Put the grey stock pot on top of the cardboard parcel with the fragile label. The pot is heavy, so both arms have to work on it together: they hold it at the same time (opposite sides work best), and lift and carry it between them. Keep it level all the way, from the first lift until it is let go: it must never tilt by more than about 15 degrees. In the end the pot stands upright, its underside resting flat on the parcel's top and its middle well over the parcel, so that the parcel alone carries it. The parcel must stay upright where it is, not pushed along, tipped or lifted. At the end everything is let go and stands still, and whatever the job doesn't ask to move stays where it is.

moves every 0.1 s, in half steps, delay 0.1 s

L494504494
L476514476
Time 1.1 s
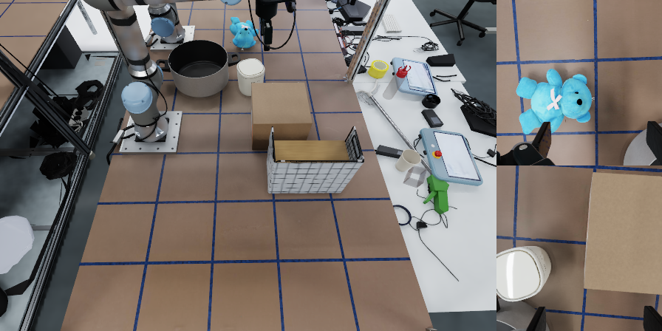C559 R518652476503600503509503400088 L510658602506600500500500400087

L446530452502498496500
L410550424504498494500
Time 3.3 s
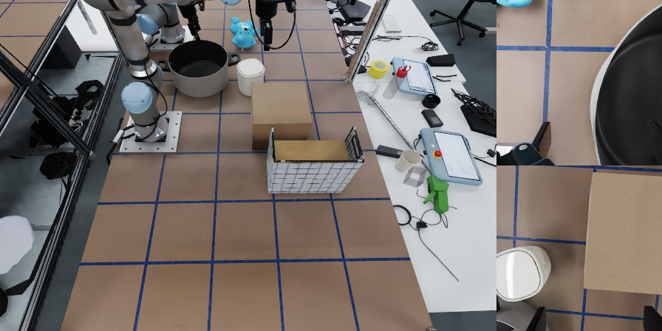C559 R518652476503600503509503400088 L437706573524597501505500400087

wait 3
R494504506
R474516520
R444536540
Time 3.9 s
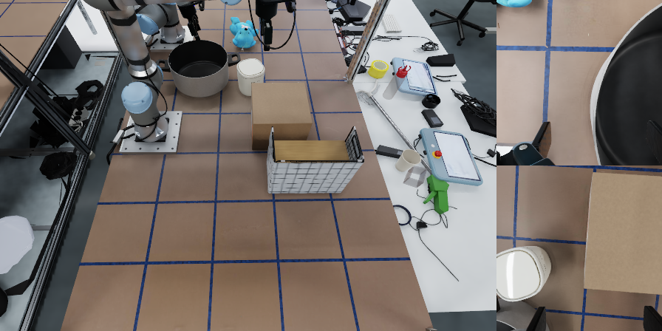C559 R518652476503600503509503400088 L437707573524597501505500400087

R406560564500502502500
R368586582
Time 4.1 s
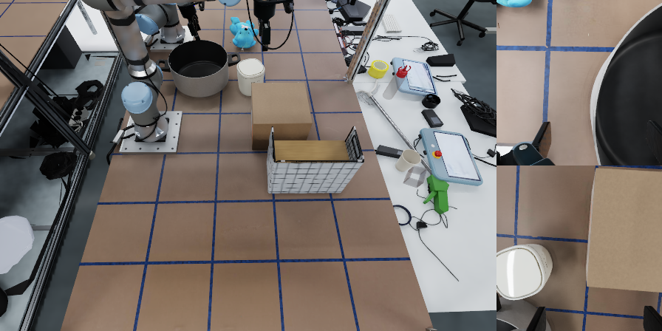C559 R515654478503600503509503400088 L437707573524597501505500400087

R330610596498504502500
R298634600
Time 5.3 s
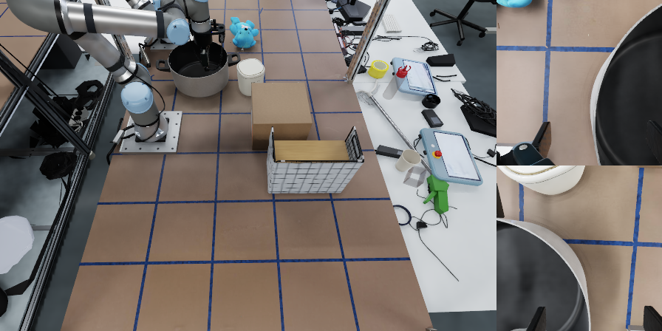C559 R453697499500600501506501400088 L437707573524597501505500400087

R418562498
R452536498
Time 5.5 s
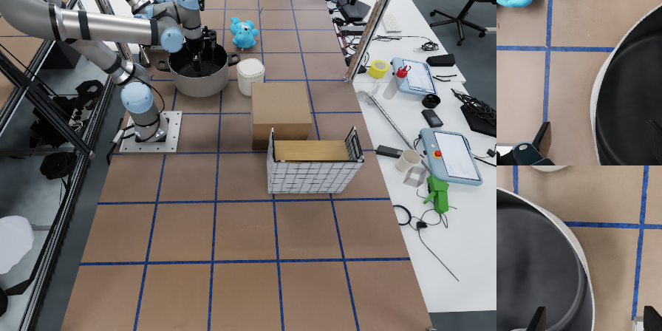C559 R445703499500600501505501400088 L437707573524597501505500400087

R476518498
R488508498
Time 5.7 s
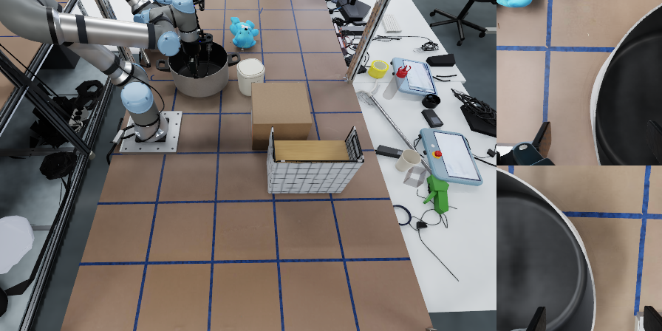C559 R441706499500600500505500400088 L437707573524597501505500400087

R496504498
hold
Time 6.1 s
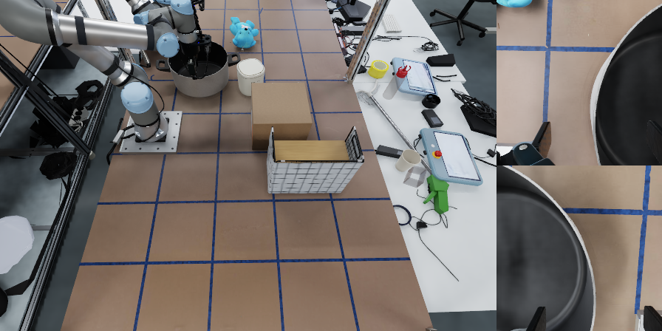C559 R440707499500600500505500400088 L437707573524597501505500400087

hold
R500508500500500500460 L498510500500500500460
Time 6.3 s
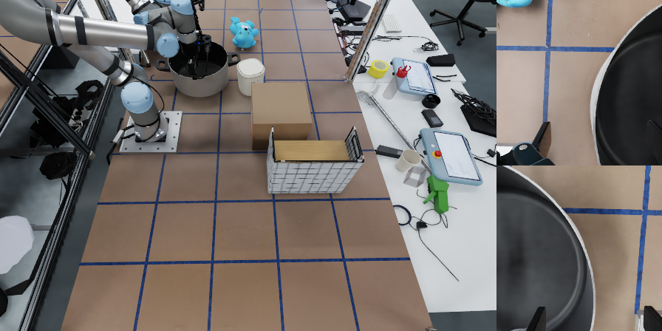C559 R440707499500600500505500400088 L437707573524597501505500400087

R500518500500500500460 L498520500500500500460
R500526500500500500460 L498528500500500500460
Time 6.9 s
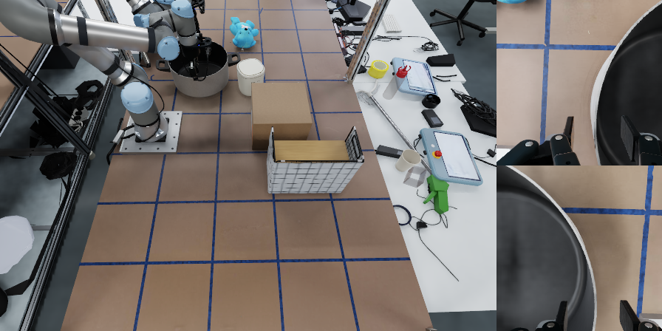C559 R440710499500600500505500400050 L437710573524597501505500400047

R498526502 L498524498
R498524502 L498522498
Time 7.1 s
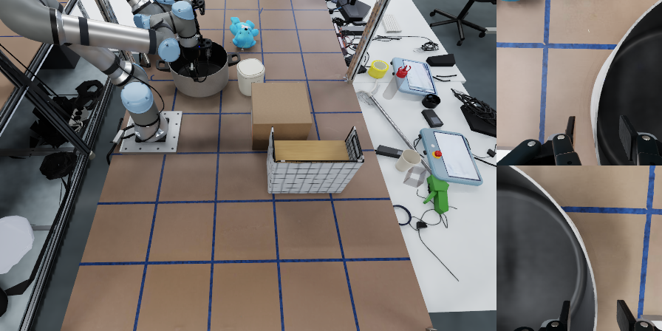C559 R440712499500600500505500400045 L437712573524597501505500400044

R498520502 L498520500
R500518500500500500482 L498518500500502500482
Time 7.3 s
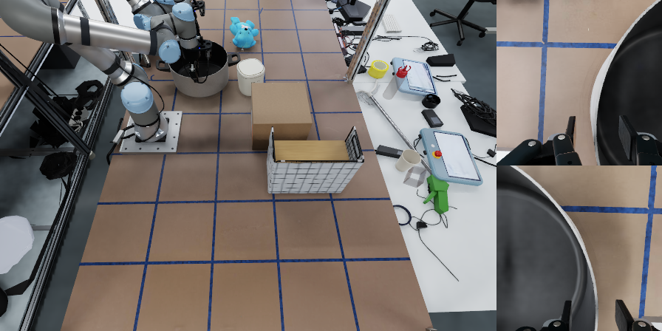C559 R440713499500600500505500400044 L437713573524597501505500400044

R500516500500500500482 L500516500500502500482
R500514500500500500482 L500516500500502500482
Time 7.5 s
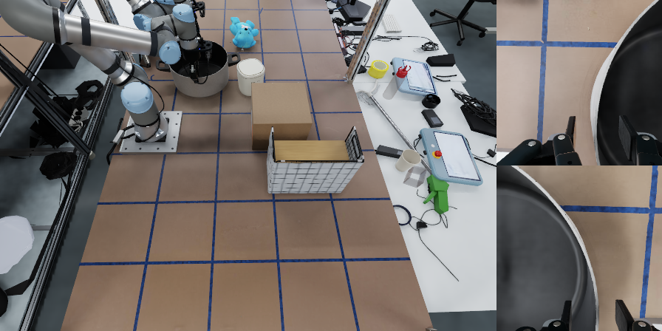C559 R440714499500600500505500400044 L437714573524597501505500400044

R498514500 L500514500
R498514500500500500489 L500512500
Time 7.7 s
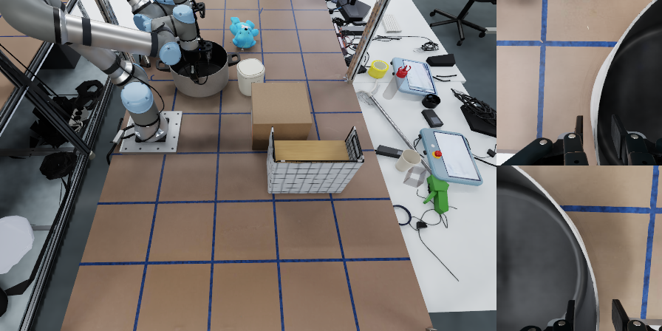C559 R440715499500600500505500400032 L437715573524597501505500400028

R498512500 L500512500
R500512500 L500510500
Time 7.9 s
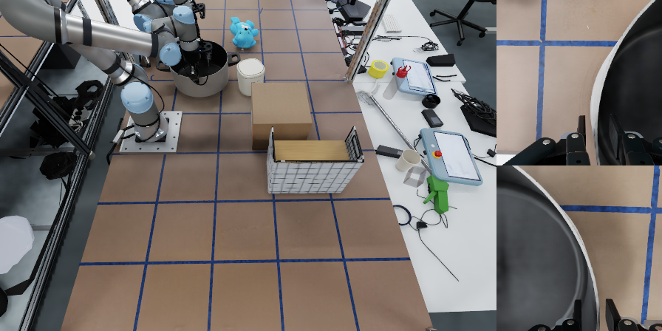C559 R440716499500600500505500400026 L437716573524597501505500400026

R500510500 L500510500
R500510500 L500510500
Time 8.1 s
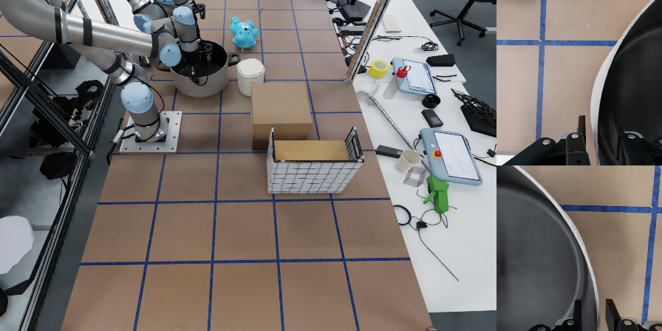C559 R440716499500600500505500400026 L437716573524597501505500400026

R500510500 L500510500
R500510500 L500510502
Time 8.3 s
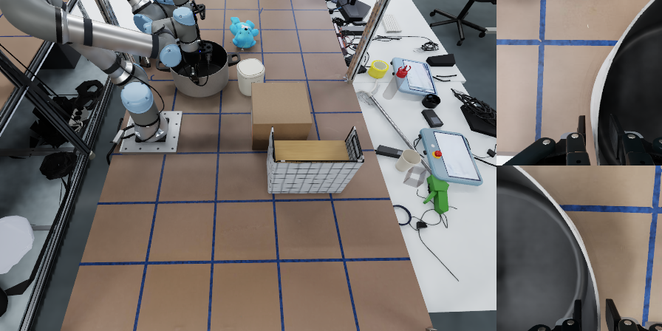C559 R440717499500600500505500400026 L437717573524597501505500400026

R498510500 L500510502
R498510500 L500508502
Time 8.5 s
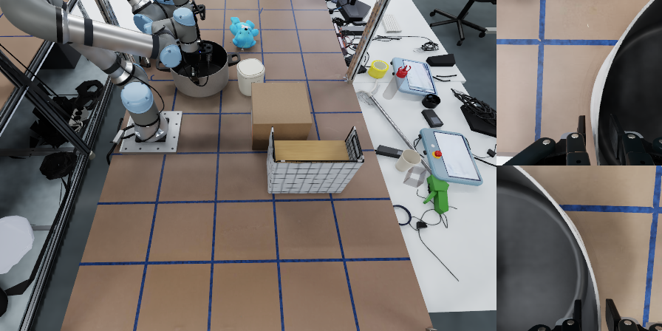C559 R440718499500600500505500400026 L437717573524597501505500400026

R498510500 L500508500
R500508500 L500508500
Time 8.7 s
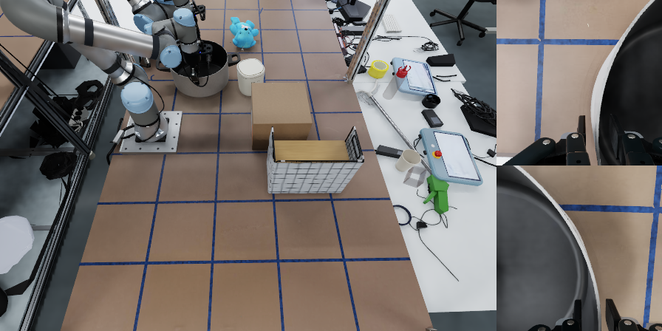C559 R440718499500600500505500400026 L437718573524597501505500400026

R500506500500500500474 L500506500500500500474
R500502500500500500474 L500502500500500500474
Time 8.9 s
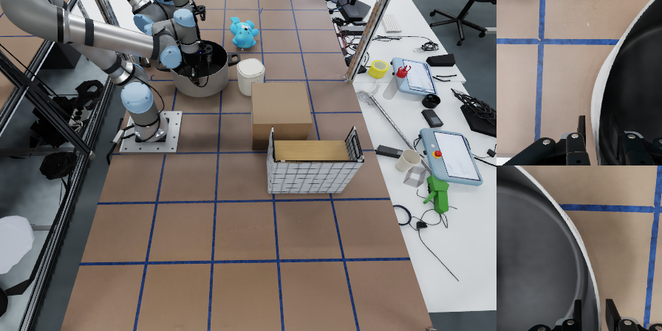C559 R440719499500600500505500400026 L437718573524597501505500400026

R500500500500500500474 L500500500500500500474
hold
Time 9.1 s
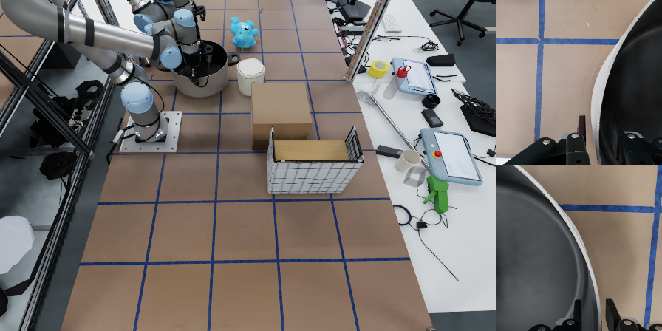C559 R440719499500600500505500400022 L437719573524597501505500400019

R500500500500500500481 L500500500500500500488
R500500500500500500491 L500500500500500500491
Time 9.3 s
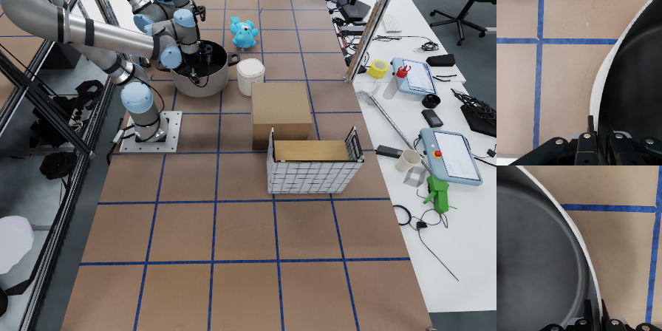C559 R440719499500600501505501400009 L437719573524597501505500400009

R500500500500500500491 L500500500500500500491
R500500500500500500491 L498498500500500500491
hold
R500488500 L498486500
R500476500 L498474500
R500464500 L500462500
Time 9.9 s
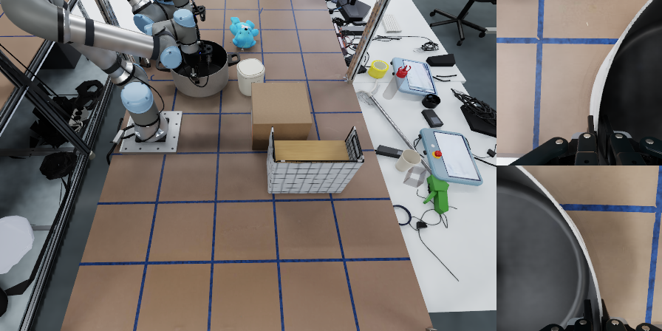C559 R439719499500600501505501400009 L436718573524597501505500400009

R504454500 L504452500
R504448500 L506446500
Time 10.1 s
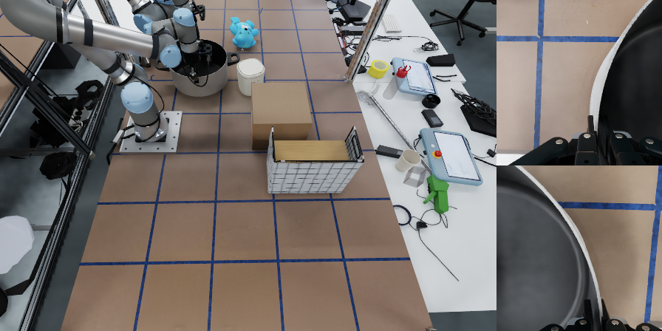C559 R439717499499600501505501400009 L436717573523597501505500400009

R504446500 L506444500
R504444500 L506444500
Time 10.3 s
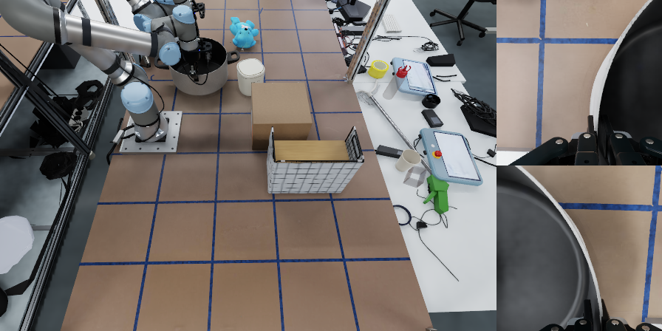C559 R439714499500600501505501400008 L436714573524597501505500400008

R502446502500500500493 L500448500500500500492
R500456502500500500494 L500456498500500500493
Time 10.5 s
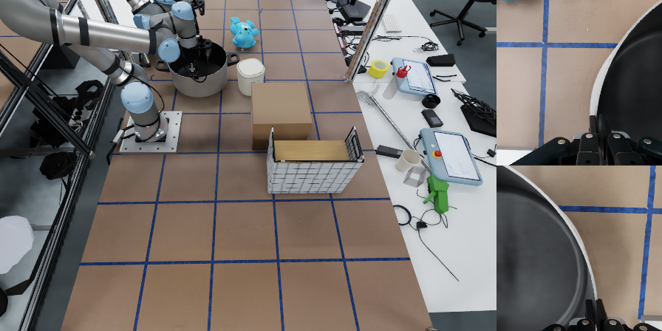C559 R440711499500600500505500400005 L437711573524597501505500400005

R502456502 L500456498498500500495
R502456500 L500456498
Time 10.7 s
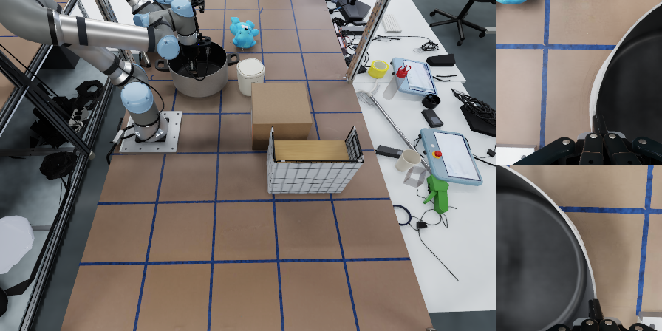C559 R440708499500600500505500400000 L437708573524597501505500400000

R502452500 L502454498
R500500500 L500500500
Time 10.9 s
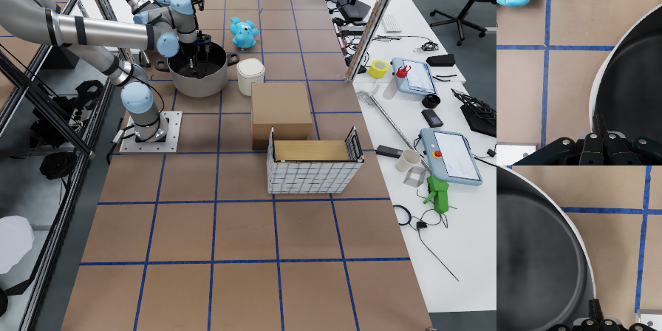C559 R440706499500600500505500400000 L437706573524597501505500400000

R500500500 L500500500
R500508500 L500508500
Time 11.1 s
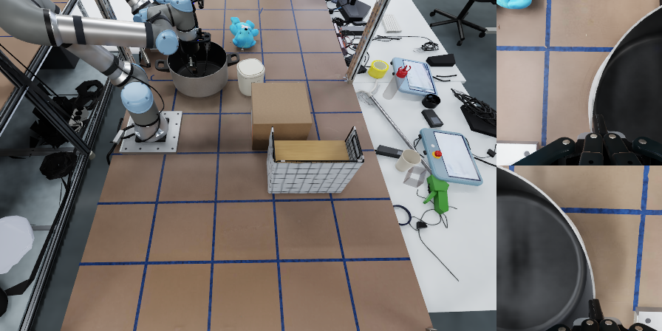C559 R440704499500600500505500400000 L437704572524597501505499400000

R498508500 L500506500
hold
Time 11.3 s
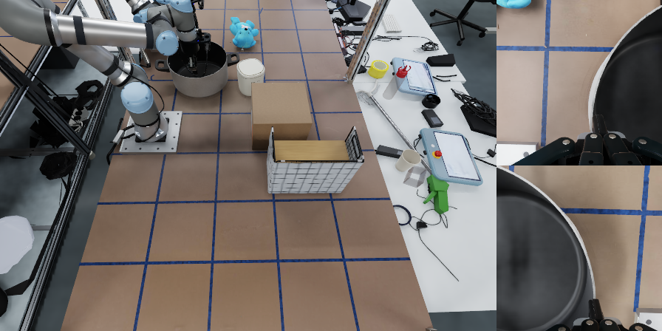C559 R440705499500600500505500400000 L437705572524597501505499400000

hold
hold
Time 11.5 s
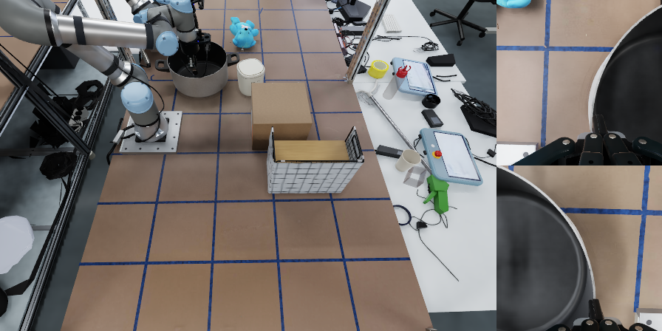C559 R440705499500600500505500400000 L437705572524597501505499400000

hold
R500500500500500500534 L500500500500500500533
R500500500500500500534 L500500500500500500533
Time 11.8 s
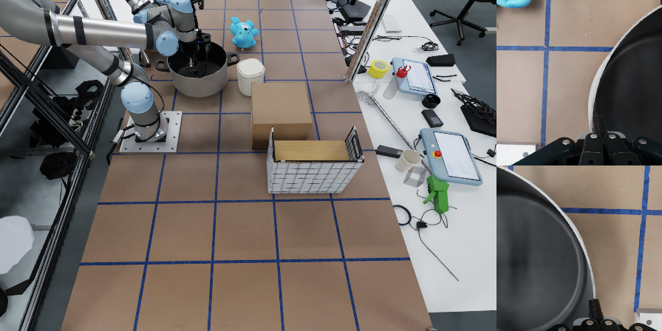C559 R440705499500600500505500400000 L437705572524597500505499400000

R500500500500500500534 L500500500500500500533
R500500500500500500534 L500500500500500500533
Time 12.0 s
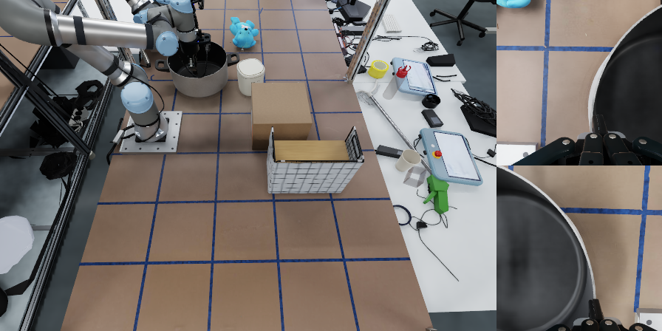C559 R440705499500600500505500400004 L437705572524597500505499400007

R500500500500500500526 L500500500500500500520
R500500500500500500512 L500500500500500500506
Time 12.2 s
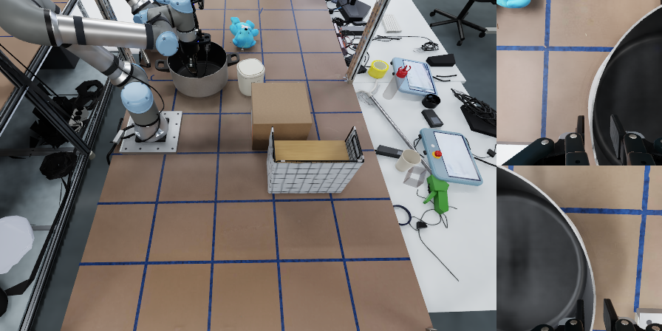C559 R440705499500600500505500400028 L437705572524597500505499400030

hold
hold
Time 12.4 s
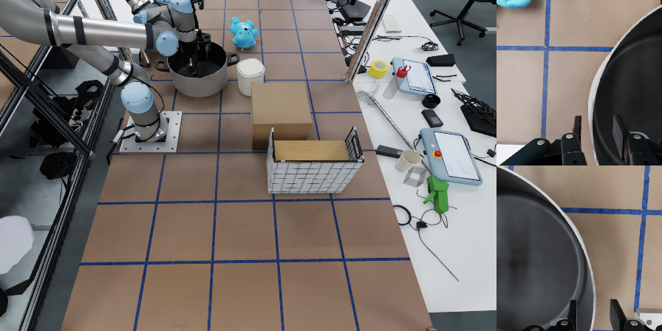C559 R440706499500600500505500400034 L437705572524597500505499400033

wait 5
R500510500 L498512500
R498520500 L498522502
R496530500 L498530502
R496534500 L498534502
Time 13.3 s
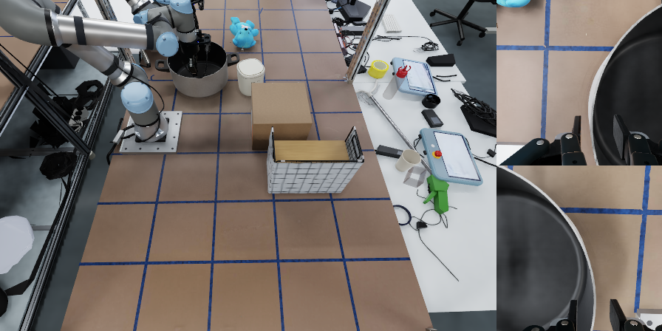C559 R440706499500600500505500400034 L437706572524597500505499400034

R496534500 L498536500
R496534502 L498534500
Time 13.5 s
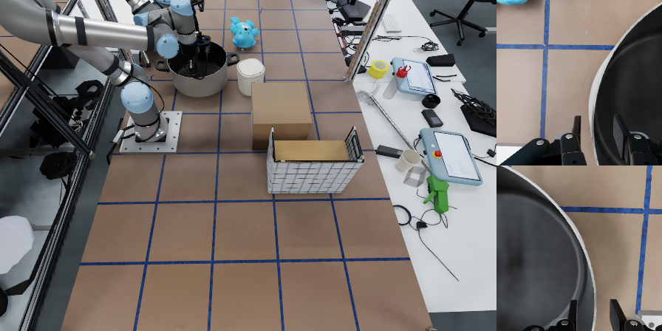C559 R439708499500600500505500400034 L436708573524597501505499400034

R496530502 L498532500
R496528502 L498528500
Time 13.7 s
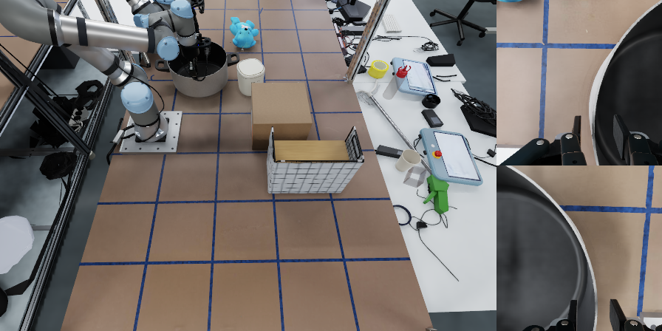C559 R439710499500600500505500400034 L436710573524597501505499400034

R496526500 L498526500502500500500
R498522500 L498522500
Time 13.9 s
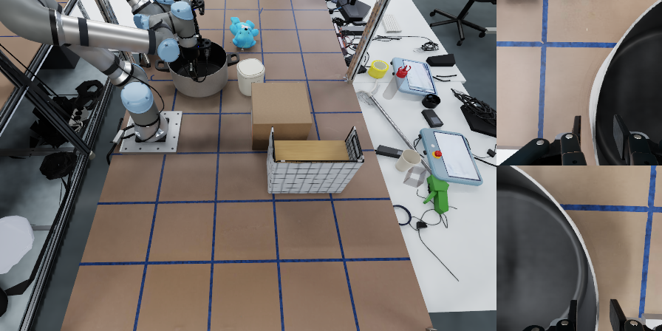C559 R439712499500600500505500400034 L436712573524597501505499400034

R498520500 L498520500
R498516500 L498516500
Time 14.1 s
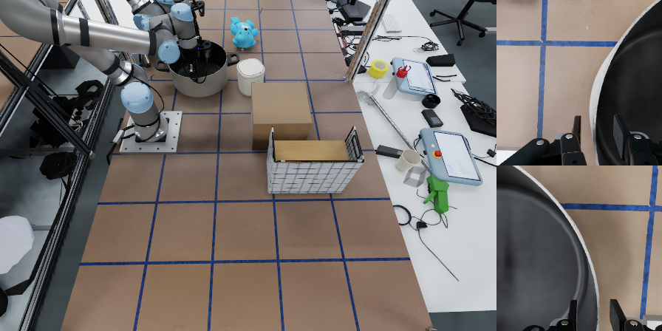C559 R439714499500600500505500400034 L436713573524597501505500400034

R498514500498500502492 L498514500502500500492
R500512500498500502492 L498514500500500500492
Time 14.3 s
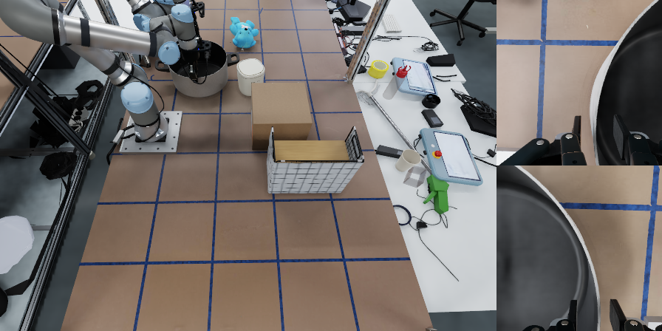C559 R439715499500600500505500400034 L436714573524597501505500400034

R500512500500500502492 L498512500500500500492
R500512500 L500512500
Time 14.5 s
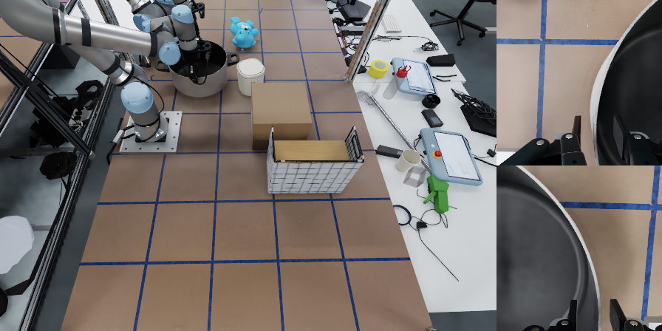C559 R439715499500600500505500400032 L436715573524597501505500400030

R500512500 L500512500
R500512500 L500510500
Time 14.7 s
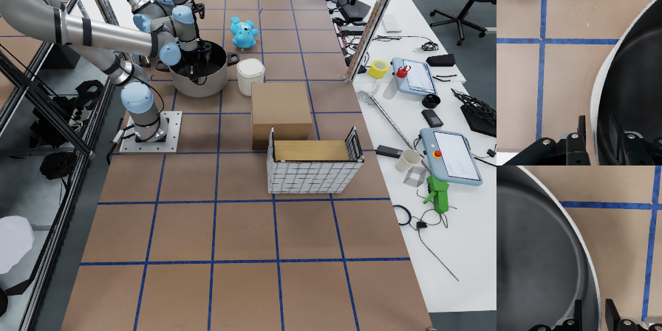C559 R438716499499600500505500400025 L436716573524597501505500400026

R500510500 L500510500
R500510500 L500510500
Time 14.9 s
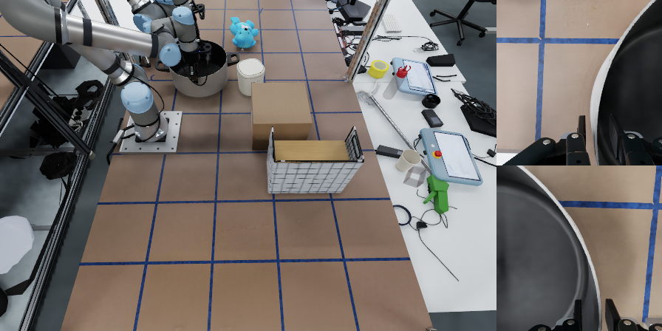C559 R438717499499600500505500400025 L436716573524597501505500400026

R500508500 L500508500
R500508500 L500508500
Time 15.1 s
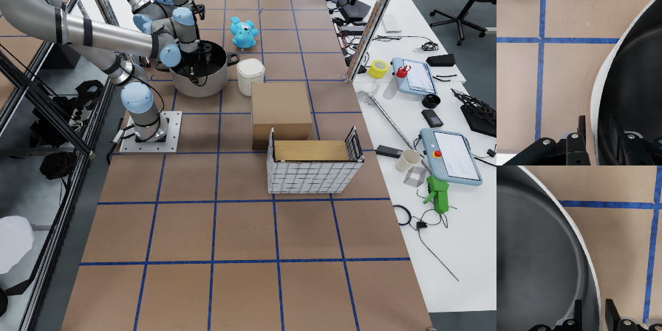C559 R438717499499600500505500400025 L436717573524597501505500400026

R500508500 L500508500
R500508500 L500508500
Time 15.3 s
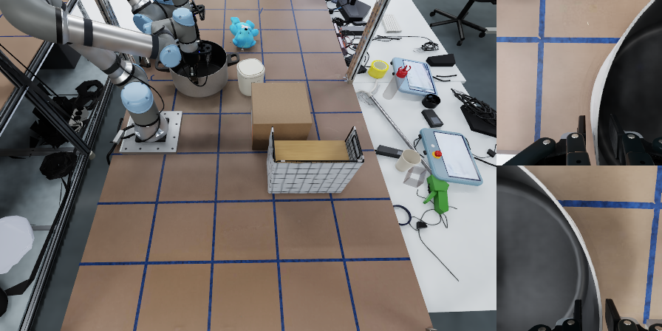C559 R438718499499600500505500400025 L436718573524597501505500400026

R500508502 L500508500
R500508502 L500508500
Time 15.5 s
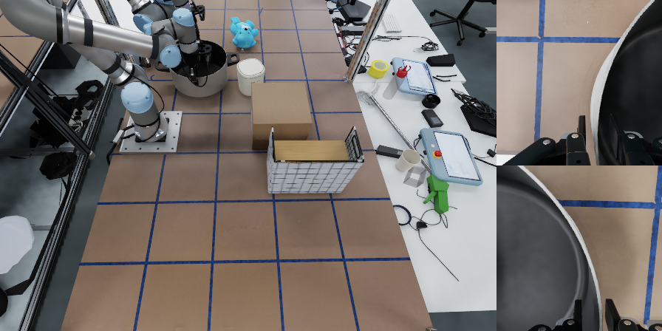C559 R438718499499600500505500400025 L436718573524597501505500400026

R500508502 L500508500
R500506500500500500474 L500506500500500500474
